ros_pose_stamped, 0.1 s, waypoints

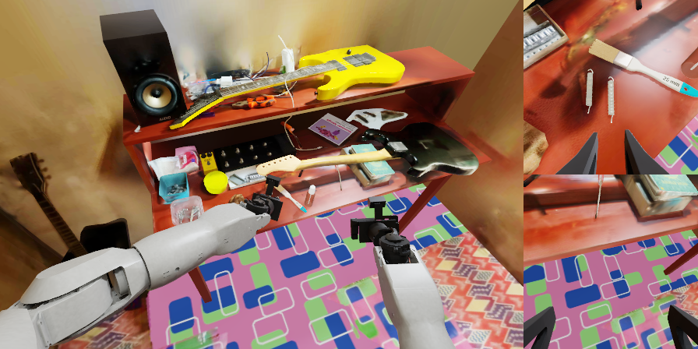R 592 -296 127, 78 -10 -61, 0 -99 15, 89. L 683 14 87, 66 -26 -70, -37 -93 0, 21. Base. Camera 158 57 855, 65 -1 -76, 0 -100 1
right_pose: {position: {x: 0.5919, y: -0.2958, z: 0.1272}, orientation: {x: 0.897, y: 0.031, z: 0.435, w: 0.068}}
right_gripper: {position: 0.0892}
left_pose: {position: {x: 0.6828, y: 0.0138, z: 0.0872}, orientation: {x: 0.907, y: -0.171, z: 0.378, w: 0.073}}
left_gripper: {position: 0.0213}
base: {forward: 0.0000, left: 0.0000, turn_left: 0.000}

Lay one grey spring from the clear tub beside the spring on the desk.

right_pose: {position: {x: 0.5929, y: -0.2959, z: 0.1283}, orientation: {x: 0.897, y: 0.031, z: 0.435, w: 0.068}}
right_gripper: {position: 0.0891}
left_pose: {position: {x: 0.6873, y: 0.0217, z: 0.0875}, orientation: {x: 0.906, y: -0.169, z: 0.380, w: 0.073}}
left_gripper: {position: 0.0218}
base: {forward: -0.0005, left: 0.0001, turn_left: 0.000}
